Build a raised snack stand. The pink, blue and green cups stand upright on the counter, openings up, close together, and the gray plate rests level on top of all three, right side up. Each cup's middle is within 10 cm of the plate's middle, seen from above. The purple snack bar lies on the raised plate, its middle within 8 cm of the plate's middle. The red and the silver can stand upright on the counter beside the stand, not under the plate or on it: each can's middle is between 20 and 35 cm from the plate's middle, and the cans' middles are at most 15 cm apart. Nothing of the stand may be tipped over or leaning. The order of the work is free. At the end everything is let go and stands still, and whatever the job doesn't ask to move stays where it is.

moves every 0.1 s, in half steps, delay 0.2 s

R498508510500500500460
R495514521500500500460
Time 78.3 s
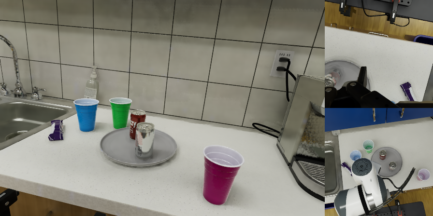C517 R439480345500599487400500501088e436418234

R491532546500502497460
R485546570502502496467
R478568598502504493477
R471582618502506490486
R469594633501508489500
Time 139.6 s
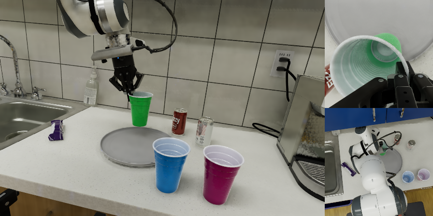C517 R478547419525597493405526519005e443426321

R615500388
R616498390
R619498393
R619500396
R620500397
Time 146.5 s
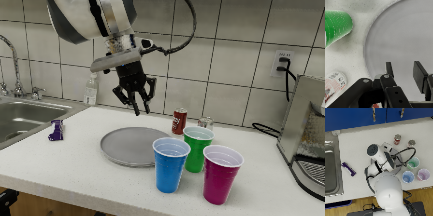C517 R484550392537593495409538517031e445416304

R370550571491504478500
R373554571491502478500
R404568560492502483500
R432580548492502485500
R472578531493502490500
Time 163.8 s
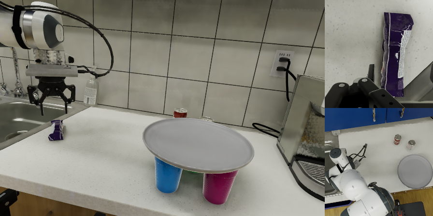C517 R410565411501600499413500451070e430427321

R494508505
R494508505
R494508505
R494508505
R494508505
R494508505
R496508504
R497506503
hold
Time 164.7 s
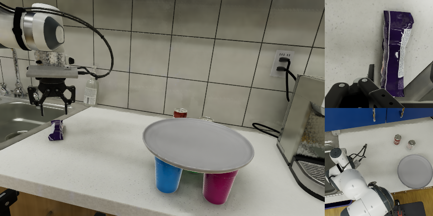C517 R410566412500600499413500452070e430428322

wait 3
R500508500
R500518500
R499542499
R499562499
R500572500
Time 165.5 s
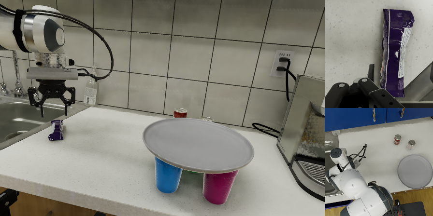C517 R409568412500600500412500452070e430429323

R500574500
R501560501
R501544504
R501522504
R501508504
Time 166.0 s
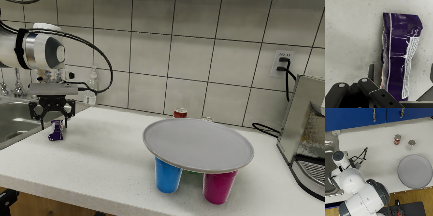C517 R409580411499600499412499452070e429434329

R501498504
R503496503
hold
hold
hold
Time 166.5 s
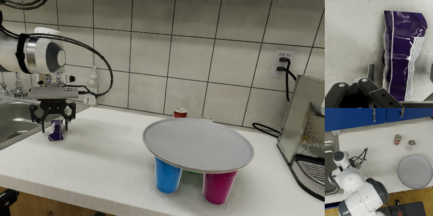C517 R409582412499600499412499452070e429436330

hold
R501498499500498497460
R501498499500498497460
R501498499500498497460
R501498499500498497460
R501498499500498497460
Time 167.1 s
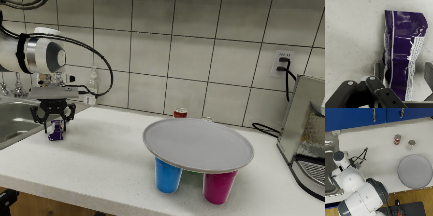C517 R409582412499600500412499452052e429436330

R501498499500498497462
R501486499500500497463
R501474499500500500463
R503444497500502500463
R504416496
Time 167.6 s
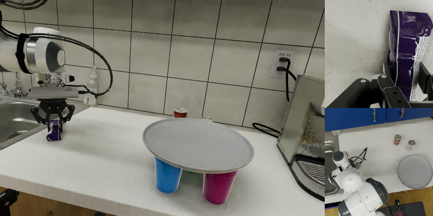C517 R409581412500600500413500451036e429435330

R505412493
R505418488
R504444483
R505470479
R504488478
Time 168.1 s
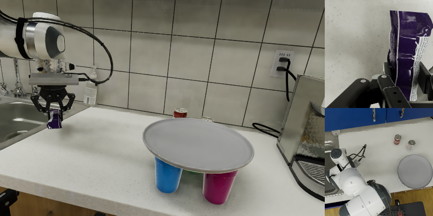C517 R409570415500600501413500451036e429431326

R504496478
R504496480
R504494483
R502494485
R502494485
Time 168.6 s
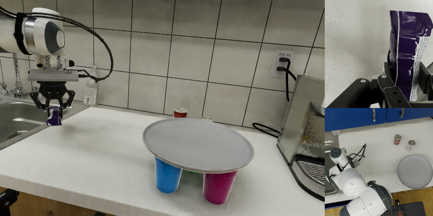C517 R409568414500600501413500451036e430429324

R502494485
R502494485
R502494485
R502492485
R502492487
R500492492
R500494494
R500496497
hold
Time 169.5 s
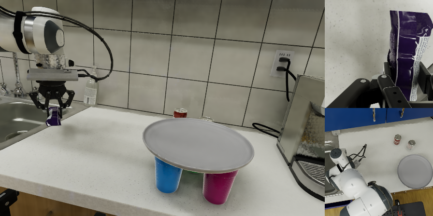C517 R409568412500600500413500451036e430429323

hold
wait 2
R510496493
R522490488
R551476473
R576464461500502500490
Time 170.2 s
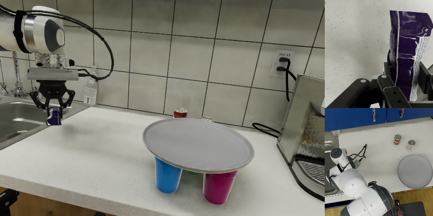C517 R410567412500600500413500451036e431428322

R608450446
R629438434501502501490
R644430427
R650426421501502501490
R648424420501504501490
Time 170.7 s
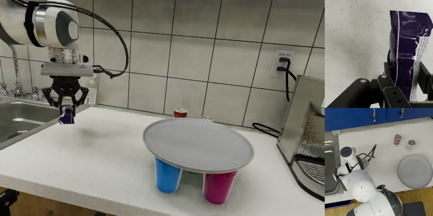C517 R430560404500600499411500455036e437421313

R644426418501504501490
R643430419503504500490
R643432422503504500490
R644442424503504500490
R648450425503504500490
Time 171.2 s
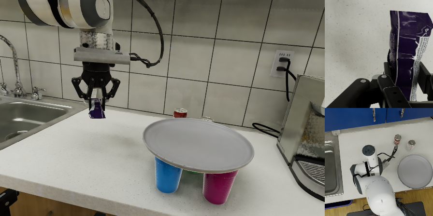C517 R456548391500600499409500459036e443414297

R654462426503502500490
R657474426501502499490
R658484427501502499490
R659494429500502497490
R662500429
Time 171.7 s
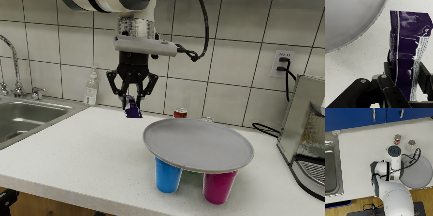C517 R485541376499600500406499465036e447411285

R664504430500500497490
R656514440
R650526451497498497490
R615544475
R585560493
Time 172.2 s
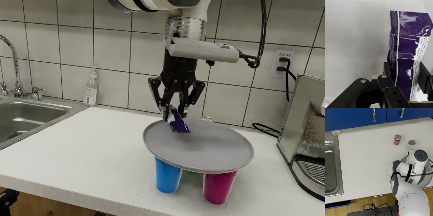C517 R515541359498600501405499469036e452411283

R558562510
R543558518500496494490
R536540519500496494490
R533522519502496493490
R530510519503496494490
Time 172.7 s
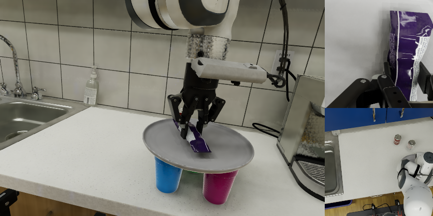C517 R522549355497600499405497469036e456413289

R529504520503496494490
R527502518503496494490
R527502518503496494490
R526504517503496494490
R526504517503496494490
R526504517503496494490
R526504517503496494490
R526504517503496494490
R523504514
